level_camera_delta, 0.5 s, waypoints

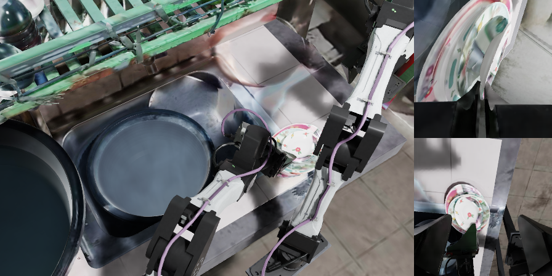R 380 777 629, 29 93 21, 61 -2 -79, 86. L 222 972 554, 62 52 59, 38 -85 36, 5. Camera 1017, 0 85 53, 100 0 0

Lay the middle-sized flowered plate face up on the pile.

R502500503502500499501 L501505502501498499511
